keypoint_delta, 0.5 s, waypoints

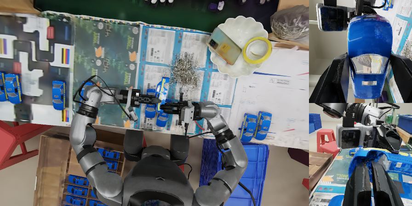R 21 649 -134, -100 -1 6, 6 -5 100, 5. L 12 653 -110, 99 2 -11, -3 99 -10, 48. Camera 804, 0 98 -18, 100 0 0

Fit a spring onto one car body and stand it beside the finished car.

R504500499499502485501500515 L498500500501455503498544495
